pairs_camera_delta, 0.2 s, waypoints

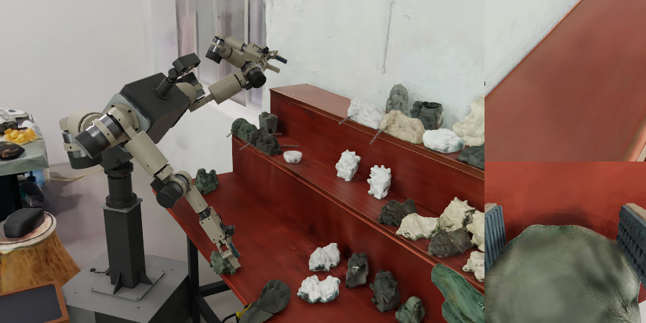R -18 308 1588, 51 81 27, 2 31 -95, 55. L 180 -416 2222, 88 45 -15, -43 61 -67, 76. Camera 861, 0 -94 -34

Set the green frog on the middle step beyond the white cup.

R: position x=+0 y=-21 z=-7 grip=-1
